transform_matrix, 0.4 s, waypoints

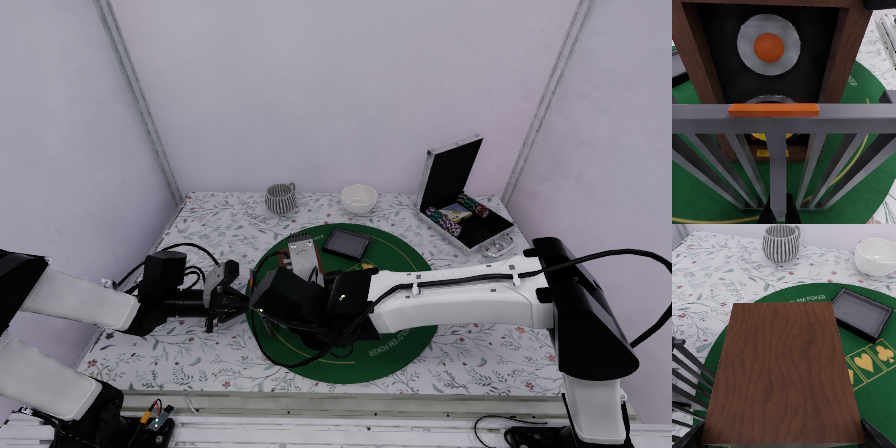R 225 70 170, 83 23 -50, 28 -96 1, 86. L 237 193 79, 23 -91 -34, -96 -26 4, 6. Camera -167 -1 655, 76 2 -65, 2 -100 0
right matrix: 0.478 0.275 0.834 0.225 0.150 -0.961 0.231 0.070 0.865 0.015 -0.501 0.170; gripper: 0.086
left matrix: 0.126 -0.965 0.232 0.237 -0.320 -0.261 -0.911 0.193 0.939 0.040 -0.342 0.079; gripper: 0.006

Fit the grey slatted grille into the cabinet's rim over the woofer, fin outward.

right gripper: 0.072
left matrix: 0.029 -0.983 0.179 0.244 -0.297 -0.179 -0.938 0.179 0.954 -0.026 -0.297 0.092; gripper: 0.000
